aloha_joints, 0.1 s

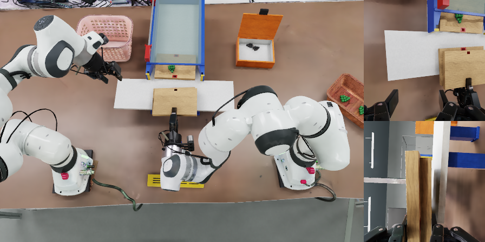R joints 87 43 14 -107 -84 79 -122, 190 35 160, 100 -5 -4, -4 -5 -100, 33. L joints -24 -46 -10 -156 -28 118 -14, 265 277 332, -2 -35 -94, -5 -94 35, 66. Camera -304 -4 1267, 38 1 -93, -2 -100 -1
[-0.416, -0.811, -0.170, -2.725, -0.488, 2.052, -0.252, 0.75, 1.511, 0.744, 0.238, -1.869, -1.463, 1.386, -2.137, 0.38]

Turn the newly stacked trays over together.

[-0.416, -0.811, -0.170, -2.725, -0.488, 2.052, -0.252, 0.75, 1.525, 0.780, 0.224, -1.832, -1.474, 1.361, -2.088, 0.00]
